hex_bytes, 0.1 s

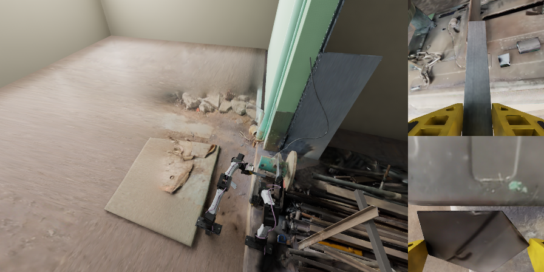R 457 1515 772, 0 100 3, 94 1 -35, 86. L 441 1451 1065, 84 53 -13, -32 30 -90, 24. Camera 1739, 0 68 73, 100 0 0

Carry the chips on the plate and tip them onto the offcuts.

8008008008008008004337E280981D80281980DF23
